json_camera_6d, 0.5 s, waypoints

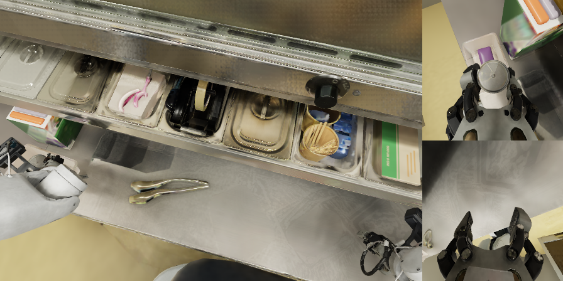R 422 279 716, 10 12 99, 63 76 -16, 84. L -478 72 770, -62 -16 77, 60 -72 34, 51. Camera 864, 0 -42 -91
{"right": {"position": [0.422, 0.279, 0.716], "rotation": [0.772, -0.636, 0.000, 0.628, 0.762, -0.160], "gripper": 0.084}, "left": {"position": [-0.478, 0.072, 0.770], "rotation": [-0.498, -0.674, -0.545, 0.603, -0.721, 0.341], "gripper": 0.051}}

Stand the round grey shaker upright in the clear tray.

{"right": {"position": [0.422, 0.279, 0.717], "rotation": [0.772, -0.636, 0.000, 0.628, 0.762, -0.160], "gripper": 0.084}, "left": {"position": [-0.483, 0.085, 0.802], "rotation": [-0.501, -0.670, -0.548, 0.599, -0.725, 0.339], "gripper": 0.010}}
